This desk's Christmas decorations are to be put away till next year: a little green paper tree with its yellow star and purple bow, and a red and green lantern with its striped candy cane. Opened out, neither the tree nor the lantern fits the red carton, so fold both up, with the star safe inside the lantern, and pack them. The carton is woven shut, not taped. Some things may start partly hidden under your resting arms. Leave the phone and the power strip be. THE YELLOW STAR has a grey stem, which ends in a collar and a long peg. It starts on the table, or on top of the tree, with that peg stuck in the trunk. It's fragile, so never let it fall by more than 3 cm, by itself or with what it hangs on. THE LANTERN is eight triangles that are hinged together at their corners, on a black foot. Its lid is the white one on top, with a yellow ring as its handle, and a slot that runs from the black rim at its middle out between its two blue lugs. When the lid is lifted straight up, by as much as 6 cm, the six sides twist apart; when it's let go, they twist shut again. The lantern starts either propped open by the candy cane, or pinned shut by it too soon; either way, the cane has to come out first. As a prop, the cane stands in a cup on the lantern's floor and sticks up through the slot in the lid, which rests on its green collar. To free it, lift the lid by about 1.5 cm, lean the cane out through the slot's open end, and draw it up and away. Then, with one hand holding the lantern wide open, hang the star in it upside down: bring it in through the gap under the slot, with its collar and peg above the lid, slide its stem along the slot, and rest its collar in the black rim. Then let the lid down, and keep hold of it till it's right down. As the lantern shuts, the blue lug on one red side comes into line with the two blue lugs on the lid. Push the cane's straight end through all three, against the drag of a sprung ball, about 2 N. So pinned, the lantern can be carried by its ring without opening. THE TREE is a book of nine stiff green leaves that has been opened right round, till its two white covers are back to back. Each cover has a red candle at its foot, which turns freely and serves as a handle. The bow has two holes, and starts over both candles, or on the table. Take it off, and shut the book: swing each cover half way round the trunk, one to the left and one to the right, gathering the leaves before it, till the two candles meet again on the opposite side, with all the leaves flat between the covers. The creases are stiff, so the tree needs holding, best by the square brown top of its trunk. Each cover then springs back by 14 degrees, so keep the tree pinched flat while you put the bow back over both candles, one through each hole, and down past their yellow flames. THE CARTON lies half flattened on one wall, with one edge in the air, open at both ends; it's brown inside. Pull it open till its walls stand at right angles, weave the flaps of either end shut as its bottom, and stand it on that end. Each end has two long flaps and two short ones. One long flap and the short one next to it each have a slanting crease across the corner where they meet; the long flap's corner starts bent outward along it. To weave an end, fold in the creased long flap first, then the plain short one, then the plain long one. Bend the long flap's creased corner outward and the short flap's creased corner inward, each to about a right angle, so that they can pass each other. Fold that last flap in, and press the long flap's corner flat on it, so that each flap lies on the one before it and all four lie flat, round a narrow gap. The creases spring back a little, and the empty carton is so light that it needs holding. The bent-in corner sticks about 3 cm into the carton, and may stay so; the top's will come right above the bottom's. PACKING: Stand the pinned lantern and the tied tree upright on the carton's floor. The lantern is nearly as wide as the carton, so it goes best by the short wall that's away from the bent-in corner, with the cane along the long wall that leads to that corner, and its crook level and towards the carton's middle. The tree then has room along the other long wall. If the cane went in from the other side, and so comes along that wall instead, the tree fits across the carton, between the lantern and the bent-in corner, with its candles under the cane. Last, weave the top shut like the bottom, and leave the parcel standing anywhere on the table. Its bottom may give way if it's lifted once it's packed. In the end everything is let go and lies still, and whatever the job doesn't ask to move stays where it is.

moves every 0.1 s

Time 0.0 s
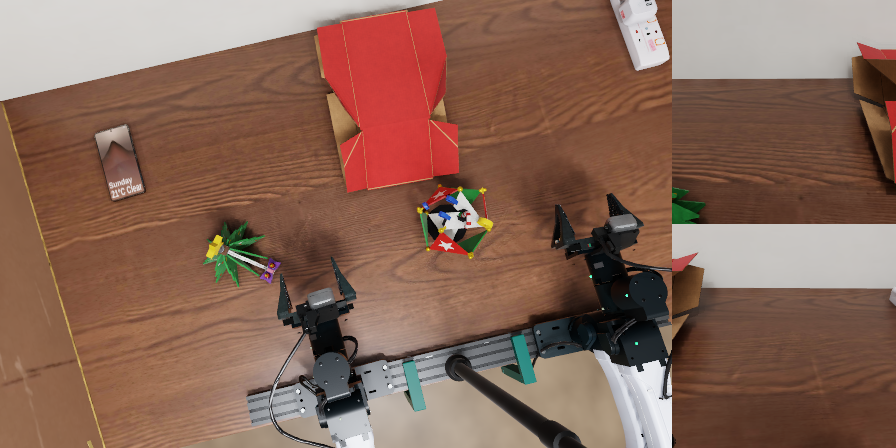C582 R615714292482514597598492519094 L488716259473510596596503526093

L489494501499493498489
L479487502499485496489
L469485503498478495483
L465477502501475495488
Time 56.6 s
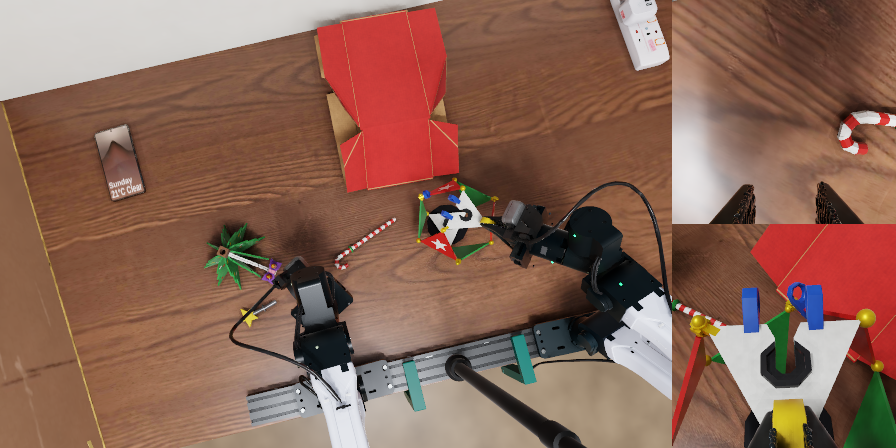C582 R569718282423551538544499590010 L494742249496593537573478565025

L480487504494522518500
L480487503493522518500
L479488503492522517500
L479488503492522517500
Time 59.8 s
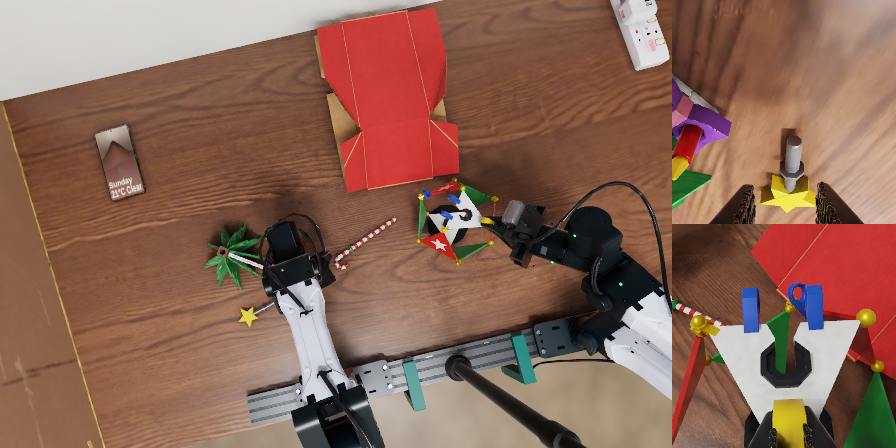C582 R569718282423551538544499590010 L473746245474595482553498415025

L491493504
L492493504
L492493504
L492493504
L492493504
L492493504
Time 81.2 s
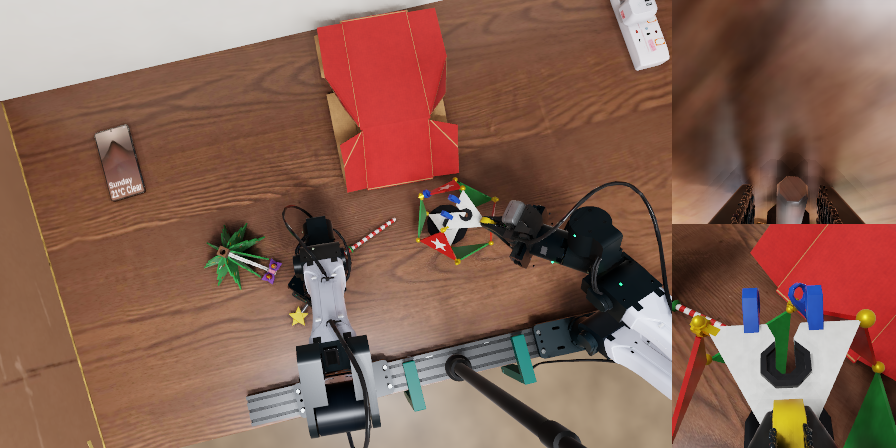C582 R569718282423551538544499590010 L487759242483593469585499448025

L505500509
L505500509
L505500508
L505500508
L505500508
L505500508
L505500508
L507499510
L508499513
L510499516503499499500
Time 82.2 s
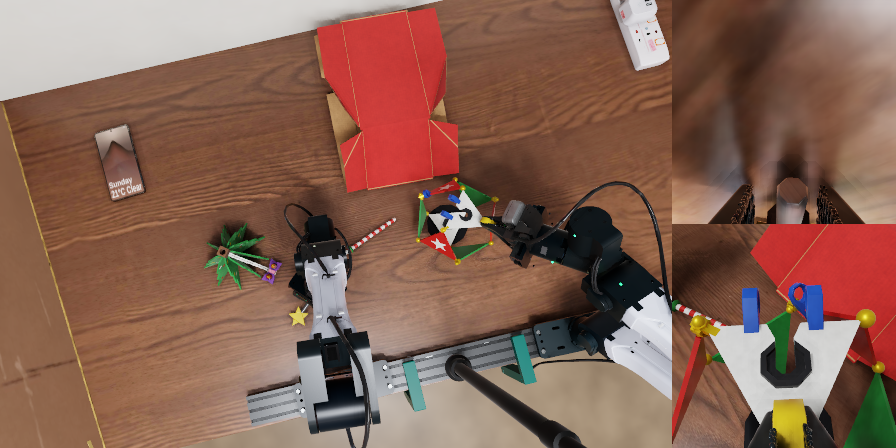C582 R569718282423551538544499590010 L487759242482593468585499448025

L510499516503499498500
L510499515504498498500
L509499514504498498500
L509499513505499498500
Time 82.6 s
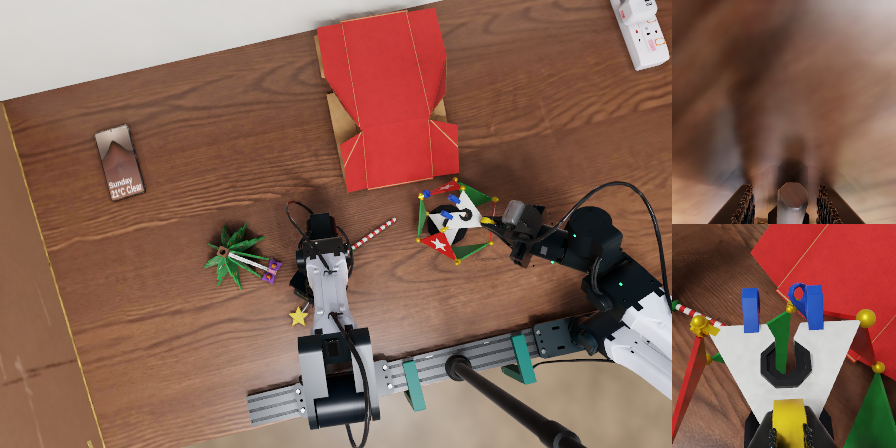C582 R569718282423551538544499590010 L487759243481592467585499448025

L509499513505499497500
L509499513504499497500
L509499513504499497500
L509499513505499497500
L509499513505499497500
L509499513504499497500
L509499513504499497500
L509499513505499497500
L509499513505499497500
L509499513504499497500
L509499513504499497500
L509499513505499497500
L509499513505499497500
L509499513504499497500
L509499513504499497500
L509499513505499497500
L509499513505499497500
L509499513504499497500
L509499513504499497500
L509499513505499497500
L509499513505499497500
L509499513504499497500
L508495511504499497500
L507490510505499497500
L507491511505499497500
L506493511505499498500
L505496510506499498500
L505499510506499498500
L505499509505499498500
L506498508504499498500
L506498508504499498500
L506498508505499498500
L505498508505499498500
L505498508504499498500
L506498508504499498500
L506498508505499498500
L506498508505499498500
L506498508504499498500
L506498508504499498500
L506498508505499498500
L506498508505499498500
L506498508504499498500
L506498508504499498500
L506498508505499498500
L505498508505499498500
L505498508504499498500
L506498508504499498500
L506498508504499498500
L506498508505499498500
L506498508505499498500
L506498508504499498500
L506498508504499498500
L506498508504499498500
L505498508505499498500
L509482517506500498500
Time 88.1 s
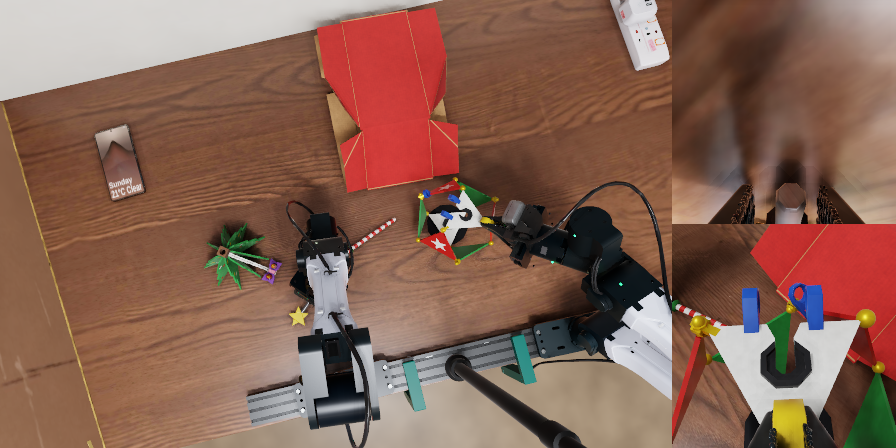C582 R569718282423551538544499590010 L487759243481592467585498448025

L513465525508501498500
L512461524507500498500
L510466518506498499500
L507480509503497499500
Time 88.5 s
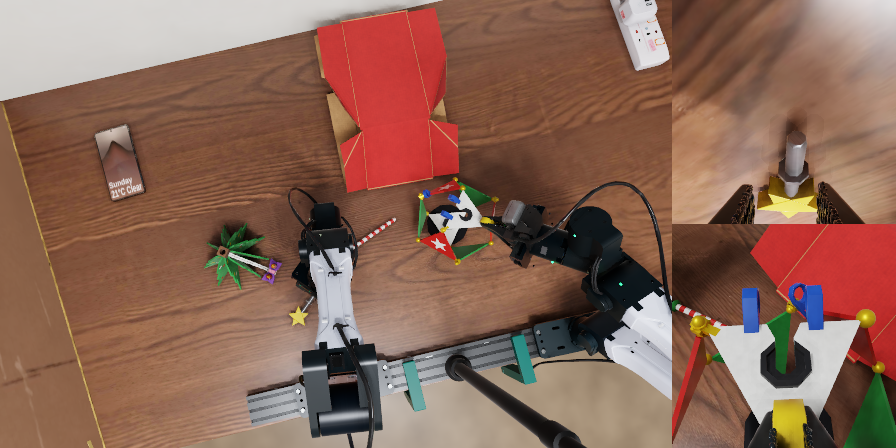C582 R569718282423551538544499590010 L489751247482593468585499447025

L506488508504498499500
L505491508504499499500
L505491508504499499500
L505491508504499499500
L505491508504500499500
L505491508504500499500
L505492508504500499500
L505491508504500499500
L505491508504500499500
L505492508504500499500
L505491508504500499500
L505491508504500499500
L505492508504500499500
L505492508504499499500
L505491508504499499500
L505491508504500499500
L505492508504500499500
L505492508504500499500
L505491508504500499500
L505492508504500499500
L505492508504500499500
L505492508504500499500
L505492508504500499500
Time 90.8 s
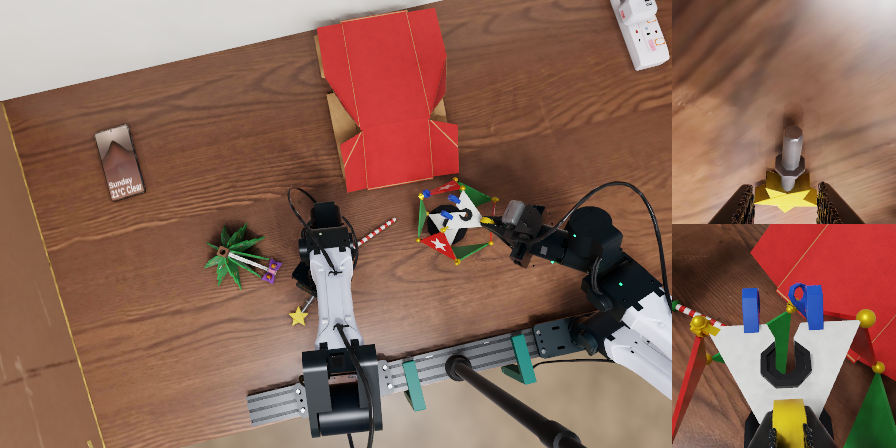C582 R569718282423551538544499590010 L490750247483593468586498449025

L505492508504500499500
L504492506504499499500
L502494504
L501497502
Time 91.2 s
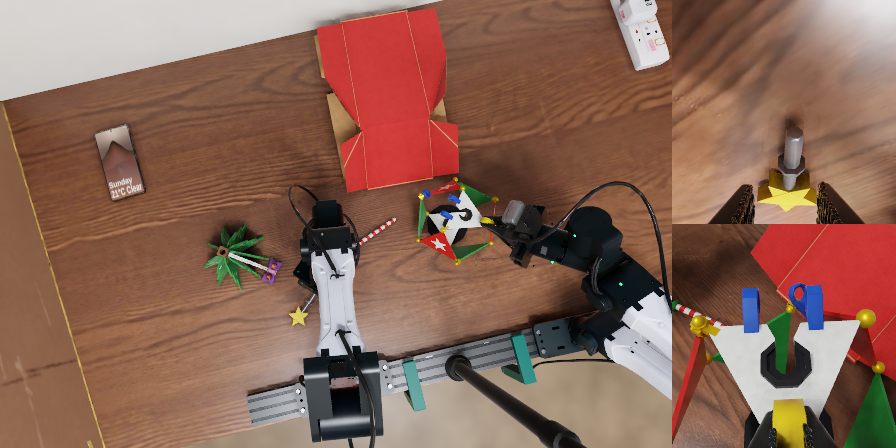C582 R569718282423551538544499590010 L490748249483594471586499449025

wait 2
L499508495499501500500
L497515491499502501500
L496519486498503501500
L495520480496503501500
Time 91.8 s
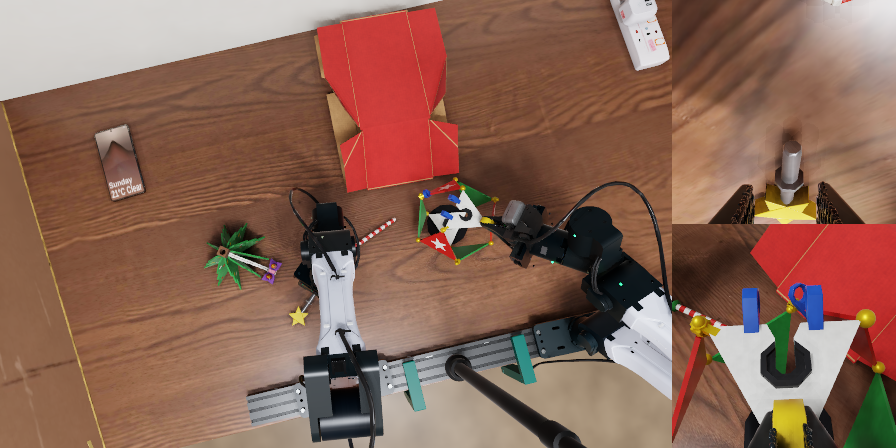C582 R569718282423551538544499590010 L491751248483595472586500449025

L495515483496503501500
L496513487496503500500
L496513489497503500500
L496515489496502501500
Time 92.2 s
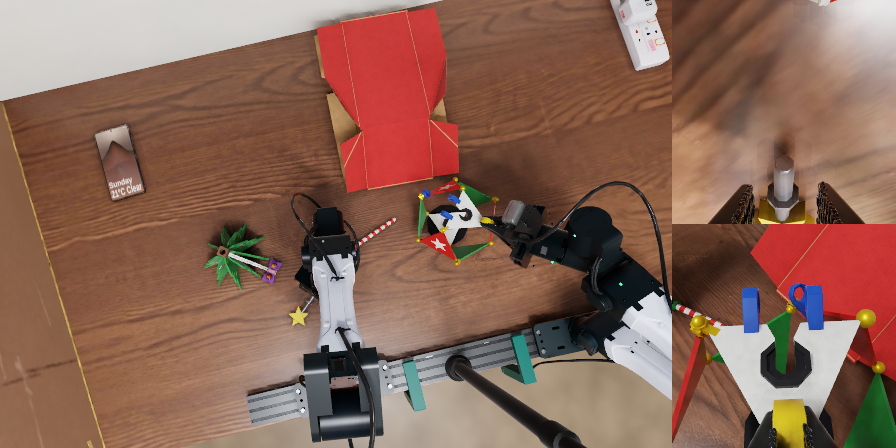C582 R569718282423551538544499590010 L491753247483595472585499447025

L496516486495502501500
L496514487495502501500
L495514489496502501500
L495514492497503501500
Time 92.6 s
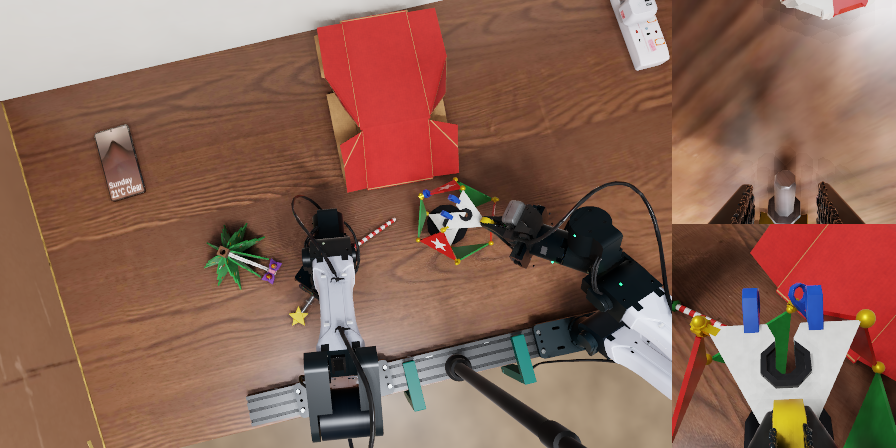C582 R569718282423551538544499590010 L491755247483595474584500446025

L495513491496502501500
L495511488495502501500
L495511487494502501500
L495510487494501501500
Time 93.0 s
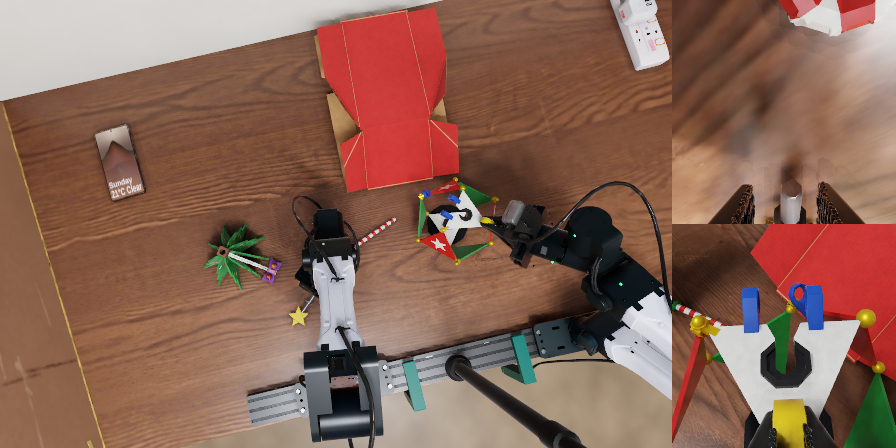C582 R569718282423551538544499590010 L491755248483596476584501446025

L495510487494501501500
L495510487494501501500
L495510487494501501500
L495510487494501501500
L495510487494501501500
L496508490496501501500
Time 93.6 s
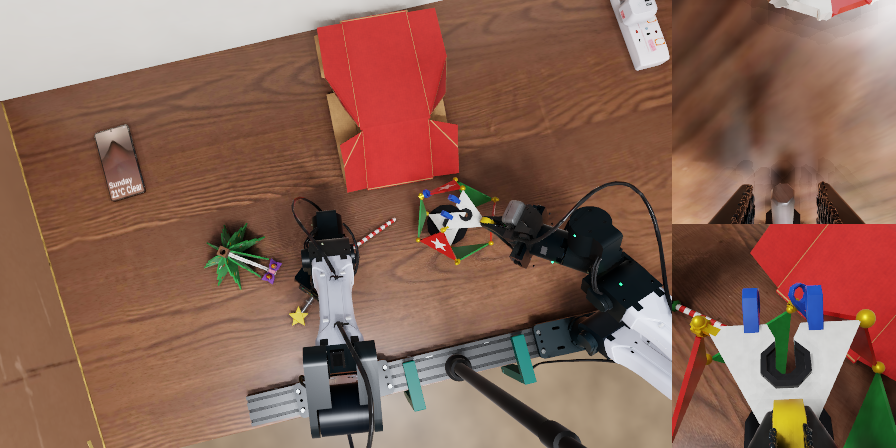C582 R569718282423551538544499590010 L490757246483595473584499445025

L497504494
L498502497
L498501498
L498501499
L498501499
L499501499
L499501498
L499501499
L499501499
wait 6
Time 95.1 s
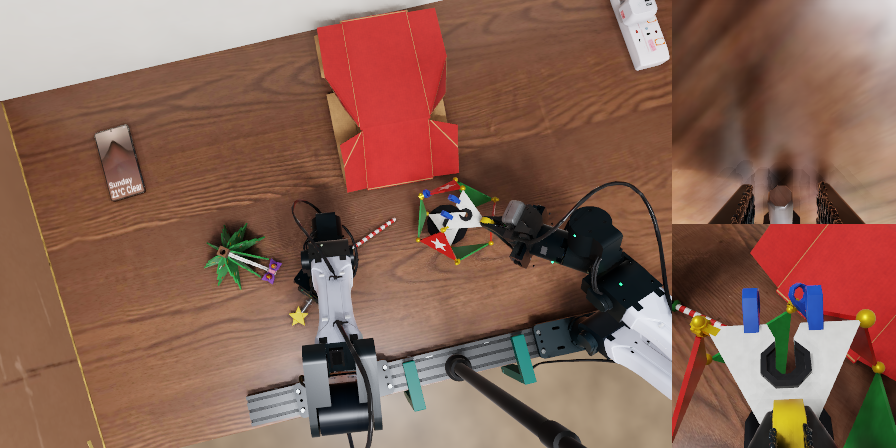C582 R569718282423551538544499590010 L490758245482594472583499444025

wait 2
L500501499
L499502499
L499501499499500500475
L500501500499500500475
L500500500500500500492
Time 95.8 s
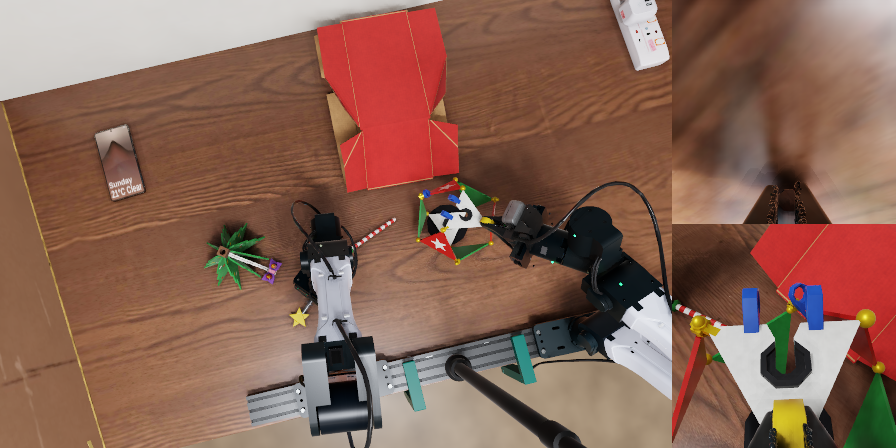C582 R569718282423551538544499590010 L489758245482594471583499445008

L501500501500500500493
L501500500500500500493
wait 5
L500477505502500500493
L500454510505500500493
L506444518508501499493
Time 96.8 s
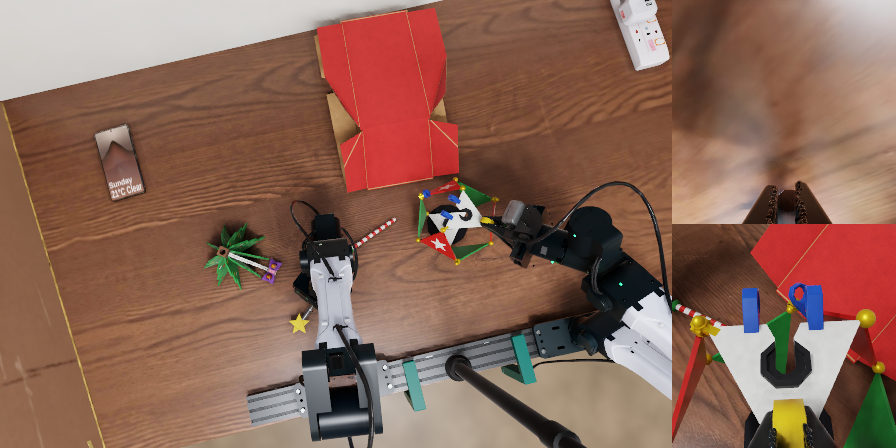C582 R569718282423551538544499590010 L490752243482593468583496445008

L511444527512503497493
L516457530517501496493
L519466536522500495493
L524470542527498493493
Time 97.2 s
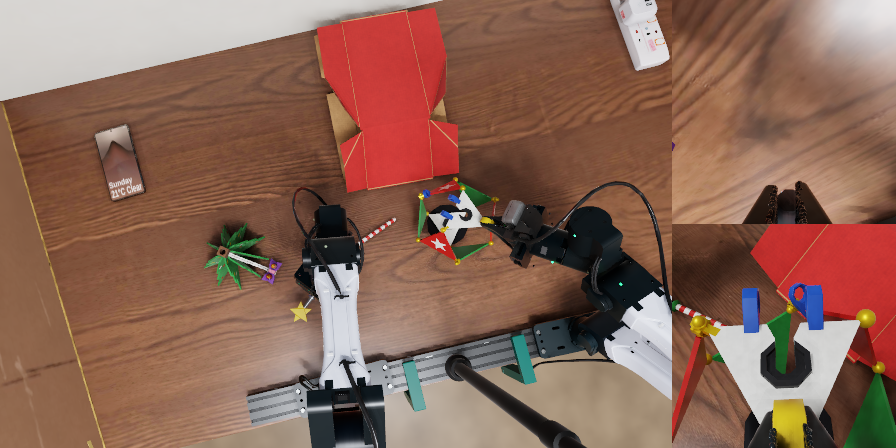C582 R569718282423551538544499590010 L492741250483597481582503443008

L527473544528497492493
L531473544528497490493
L533471543527497489493
L535467542527498488493
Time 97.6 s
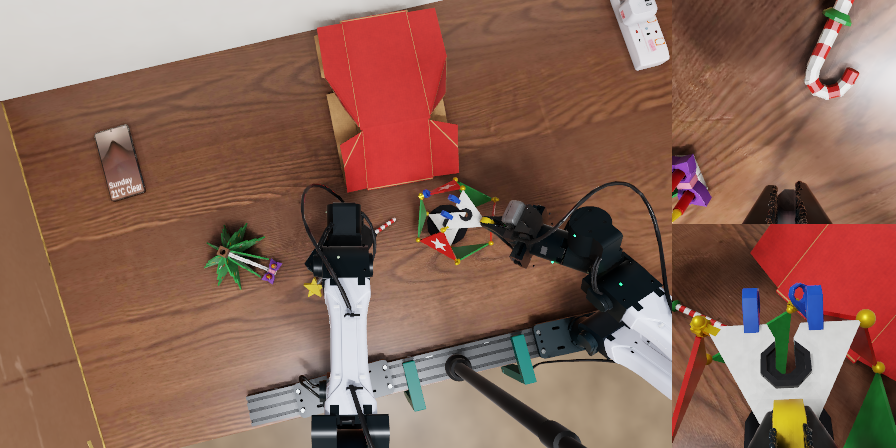C582 R569718282423551538544499590010 L499737262488599506584513447008

L536464541527499487493
L529468529520499489493
L529473523517499488493
L532476521518500487493
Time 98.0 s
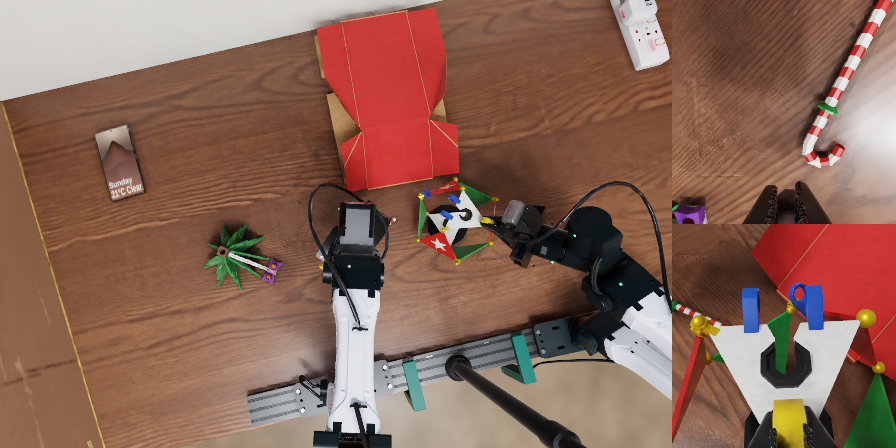C582 R569718282423551538544499590010 L506732271496597524585516451008

L538470525521501484493
L541467523521502483493
L543466520520503482493
L543465516519504482493
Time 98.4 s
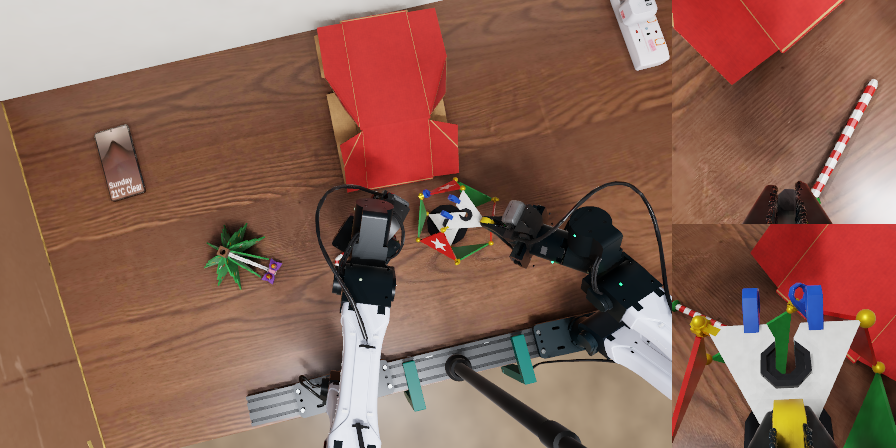C582 R569718282423551538544499590010 L516724281508588547587517453008

L543463513518504481493
L544461511518505480493
L544459508517506480493
L544459504516507480493
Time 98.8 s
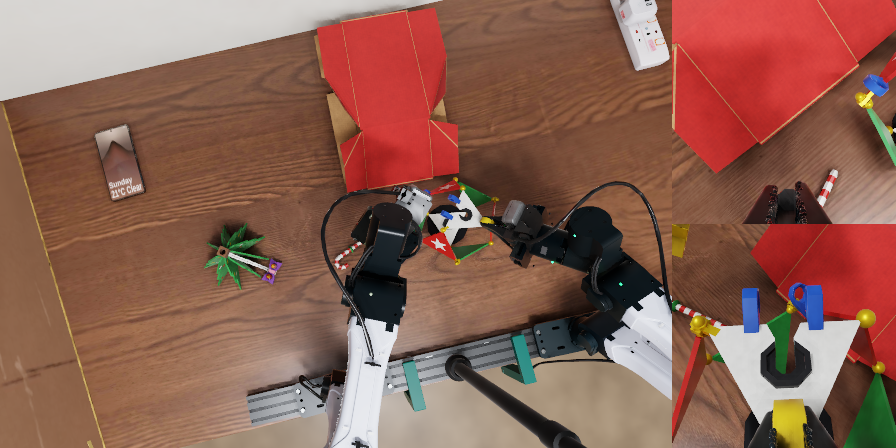C582 R569718282423551538544499590010 L527713287523574564587514453008

L544458500516509479493
L543457496516510479493
L542457492515511479493
L542456489514511480493
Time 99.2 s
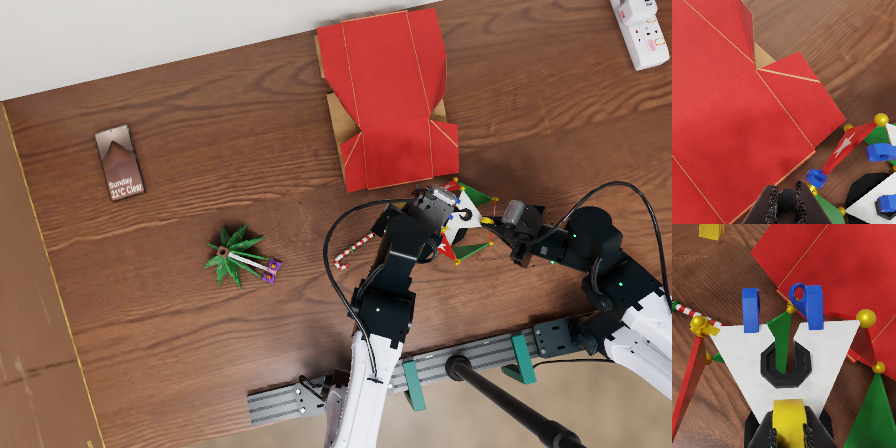C582 R569718282423551538544499590010 L539702290539554574586508449008

L538456487513511481493
L534456485513510481493
L525475491509508485493
L519492495504506490493
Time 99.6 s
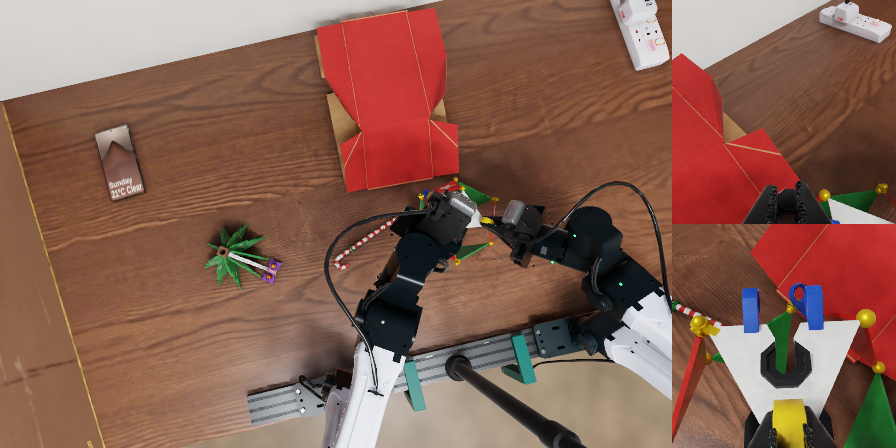C582 R569718282423551538544499590010 L547692290551535578583503445008

L514506498499505494493
L512505498498504496493
L511504498499504497493
L510502498500504497493
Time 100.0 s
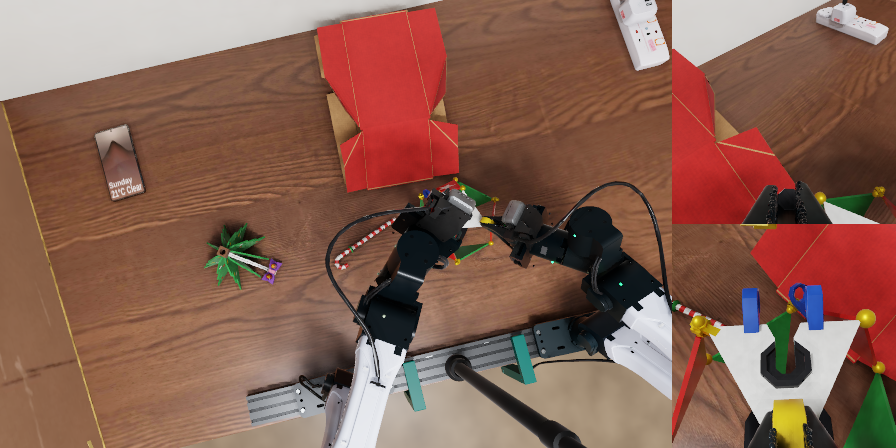C582 R569718282423551538544499590010 L548695291552535578583500445008

L509503498501503498493
L509505498500503498493
L509504499500503498493
L508504500500503498493
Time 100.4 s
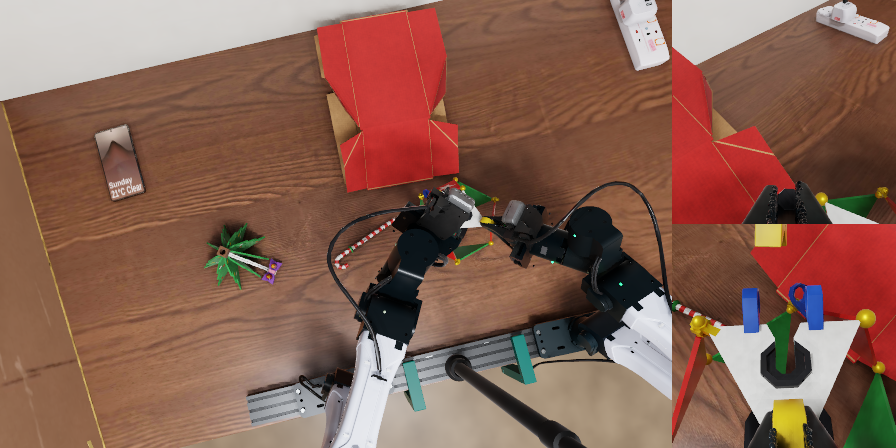C582 R569718282423551538544499590010 L548697292552535578583500444008

L508502499500503498493
L507499497
L507496496501503498493
L507495496501503498493
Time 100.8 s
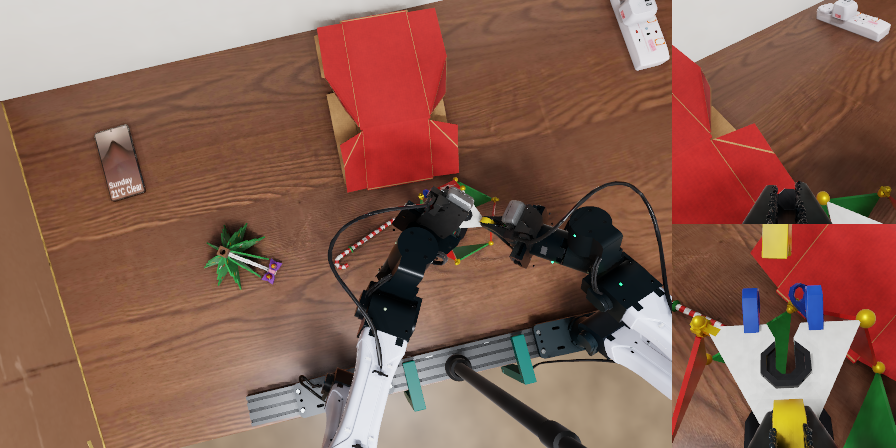C582 R569718282423551538544499590010 L548699292552535578583500445008

L507495496501503498493
L507495496501503499493
L507495496501503499493
L507495496501503498493
L507495496501503498493
L507495496501503498493
L507495496501503498493
L507495496501503498493
L507495496501503499493
L507495496500503499493
L507495496501503499493
L507494496501503498493
L507495496500502498493
L507495496500503498493
L507495496501503498493
L506495496
L506495496
L506494496
L507494496
L507494496
L506494496
L506494496
L511504494500505497493
L516515491499507496493
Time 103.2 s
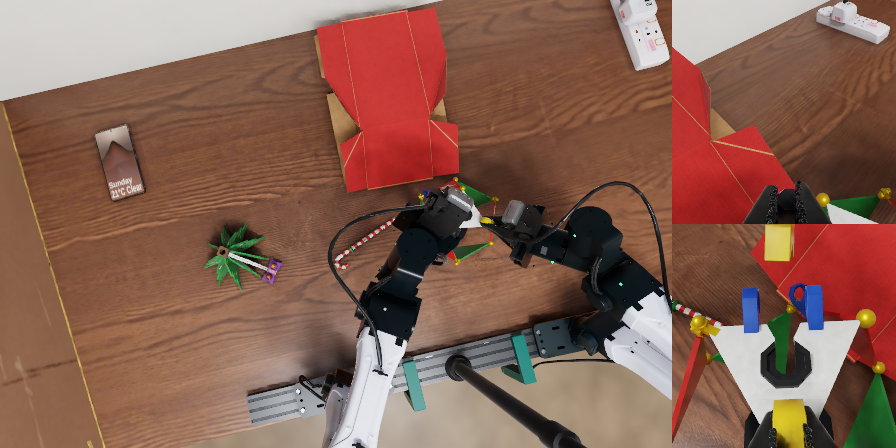C582 R569718282423551538544499590010 L549700292553534578583500444008

L517525491498507496493
L515530492497506496493
L511525494498503497493
L508521495499501498493
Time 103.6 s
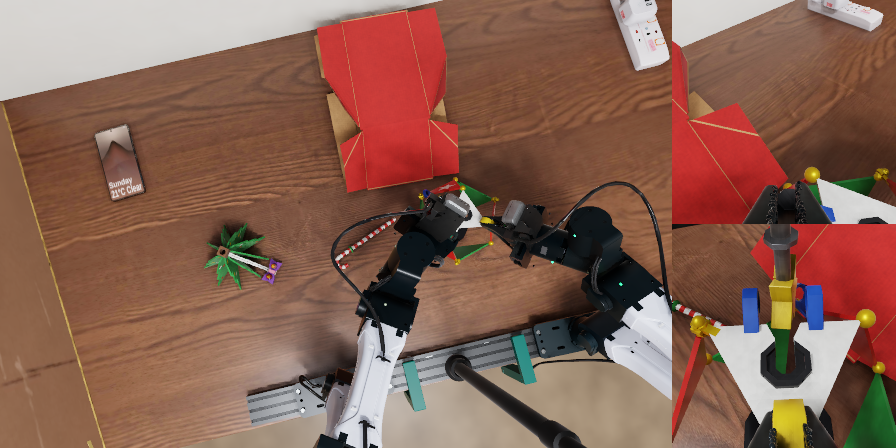C582 R569718282423551538544499590010 L551710291555534576582497443008

L509517496
L508516496
L511512494
L514506493
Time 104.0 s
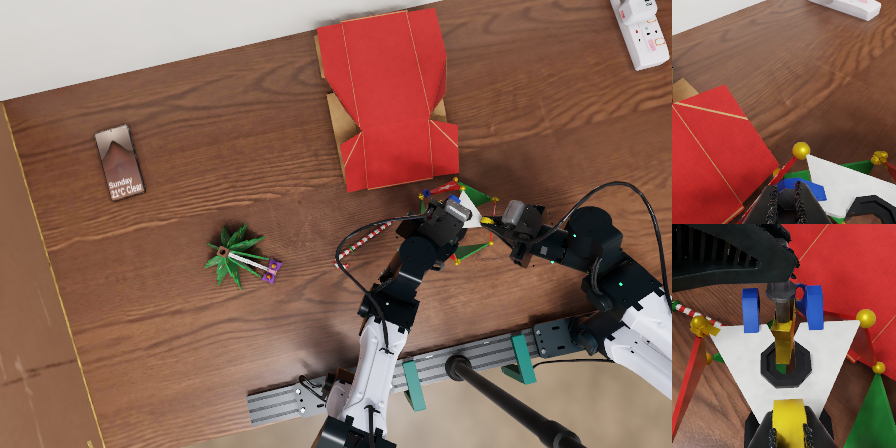C582 R569718282423551538544499590010 L553716290555534576582496442008

L517499492
L518496492
L519492493501500498493
L519488495502500497493
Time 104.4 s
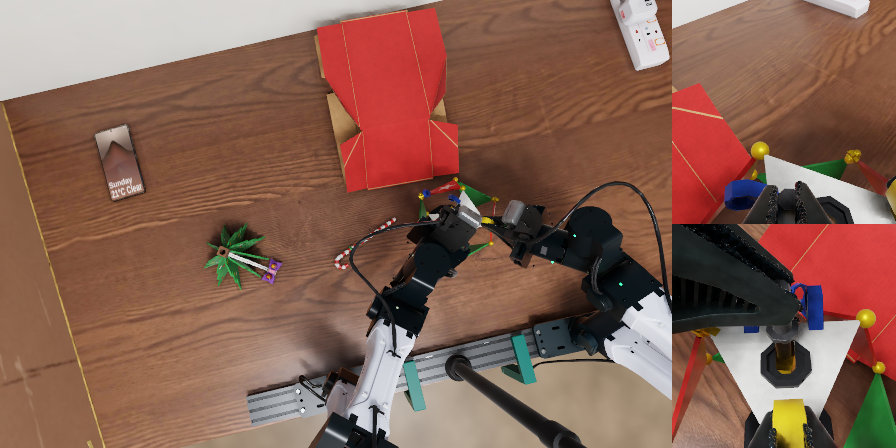C582 R569718282423551538544499590010 L558717288556534575581496441008

L518489496502500497493
L517489496502500497493
L514490497502499498493
L510492498
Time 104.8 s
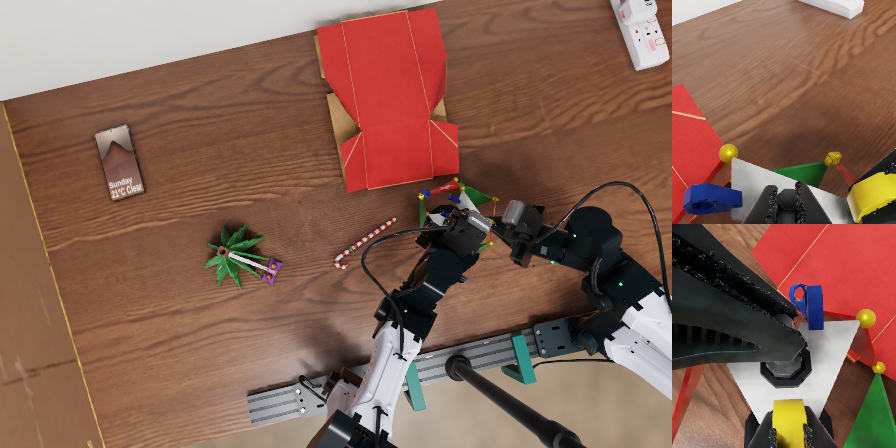C582 R569718282423551538544499590010 L562717286556534575581496442008

L508495499501499498493
L507498498
L507499497
L507501497
